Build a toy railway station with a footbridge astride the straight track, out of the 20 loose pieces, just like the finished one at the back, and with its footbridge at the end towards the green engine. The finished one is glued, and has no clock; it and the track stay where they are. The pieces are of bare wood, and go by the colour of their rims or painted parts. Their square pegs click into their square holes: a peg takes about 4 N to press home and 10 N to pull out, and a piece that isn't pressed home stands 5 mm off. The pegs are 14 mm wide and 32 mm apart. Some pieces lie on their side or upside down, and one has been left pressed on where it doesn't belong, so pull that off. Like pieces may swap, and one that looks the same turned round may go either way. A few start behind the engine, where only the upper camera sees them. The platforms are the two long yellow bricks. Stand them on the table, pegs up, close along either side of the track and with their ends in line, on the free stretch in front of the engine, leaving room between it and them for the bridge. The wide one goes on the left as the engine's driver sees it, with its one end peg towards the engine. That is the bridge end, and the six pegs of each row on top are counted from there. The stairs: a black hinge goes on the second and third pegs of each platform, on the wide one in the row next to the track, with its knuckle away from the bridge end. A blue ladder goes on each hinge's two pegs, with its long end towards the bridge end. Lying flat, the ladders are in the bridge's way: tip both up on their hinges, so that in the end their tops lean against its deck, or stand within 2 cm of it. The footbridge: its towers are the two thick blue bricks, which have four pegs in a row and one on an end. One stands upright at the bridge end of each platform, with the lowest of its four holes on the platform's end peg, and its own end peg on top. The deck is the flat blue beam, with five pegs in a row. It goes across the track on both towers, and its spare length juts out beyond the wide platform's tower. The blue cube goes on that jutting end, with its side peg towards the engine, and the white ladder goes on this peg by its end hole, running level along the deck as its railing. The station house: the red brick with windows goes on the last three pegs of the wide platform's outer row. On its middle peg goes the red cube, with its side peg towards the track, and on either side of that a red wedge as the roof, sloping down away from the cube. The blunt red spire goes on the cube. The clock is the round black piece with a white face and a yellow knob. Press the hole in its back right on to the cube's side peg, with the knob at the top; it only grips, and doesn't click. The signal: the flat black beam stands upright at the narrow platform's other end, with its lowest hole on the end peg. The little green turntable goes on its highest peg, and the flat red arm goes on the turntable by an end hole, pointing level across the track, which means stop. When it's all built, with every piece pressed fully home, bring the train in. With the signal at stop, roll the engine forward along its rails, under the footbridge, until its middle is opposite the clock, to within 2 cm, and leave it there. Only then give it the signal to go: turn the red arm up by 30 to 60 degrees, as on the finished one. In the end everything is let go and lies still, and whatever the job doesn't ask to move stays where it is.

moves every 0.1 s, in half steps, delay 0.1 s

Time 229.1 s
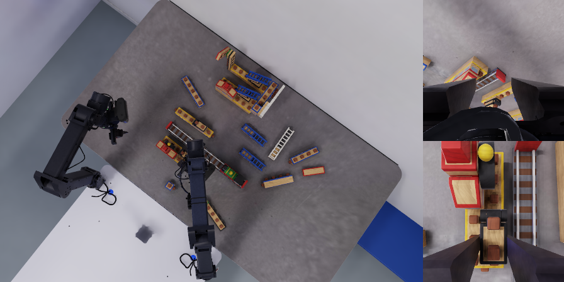C583 R471866279472594519563503578031 L411839309538593498482510598046

R500506500
R501506502
R501506502
R500506503
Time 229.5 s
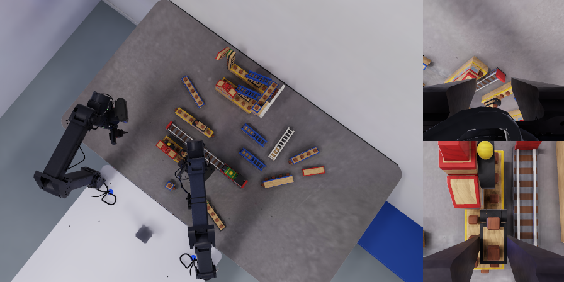C583 R471867279472594519563503577031 L411839309538593498482510598046

R500508500
R500508500
R502510499
R502512499
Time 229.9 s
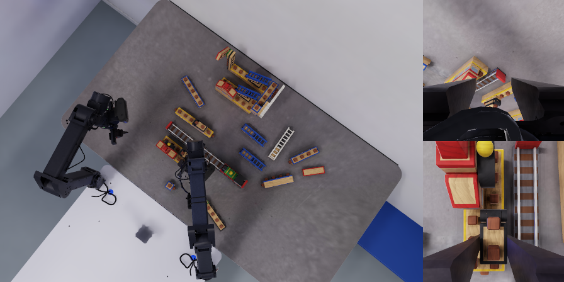C583 R471868279472594520563503577031 L411839309538593498482510598046

R500510497
R502504499
hold
hold
